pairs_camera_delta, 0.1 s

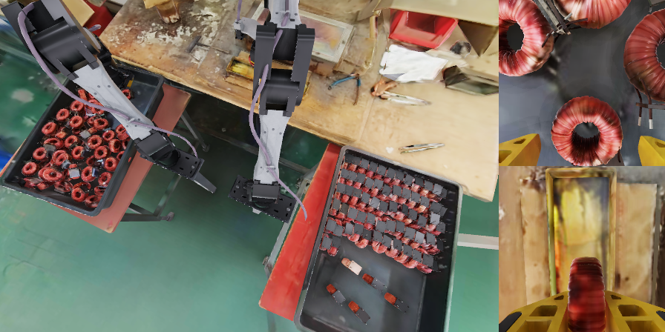R 27 -361 668, -30 13 95, 38 -89 24, 18. L -507 -300 810, -23 20 95, 26 -93 26, 65. Camera 654, -1 -26 -96

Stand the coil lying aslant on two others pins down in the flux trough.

R: position x=+2 y=+10 z=+13 rotation rx=-1.2 ry=+0.2 rz=+0.9 grip=-18 | L: position x=-3 y=+4 z=+12 rotation rx=-0.2 ry=-0.1 rz=-0.2 grip=-1
